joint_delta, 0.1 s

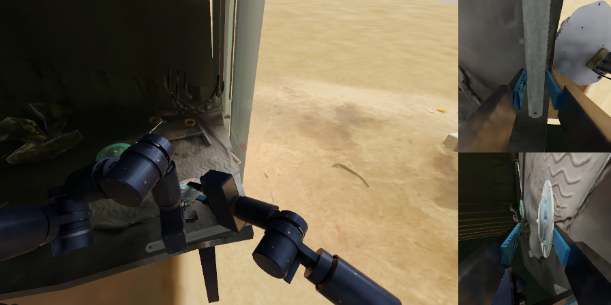R joints 135 -118 28 57 26 -31 -88, 519 215 61, 37 86 -34, -13 -32 -94, 38. L joints -133 -86 157 -118 -50 122 -32, 396 215 12, 0 1 -100, -87 -50 0, 25. Torso joints 548. Base. Head 14 41. Camera 146 21 563, 73 18 -66, 24 -97 0

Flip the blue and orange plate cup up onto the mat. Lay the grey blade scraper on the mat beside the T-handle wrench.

R503500500499505496501462 L500500500500500500500475 B500500500 E500499
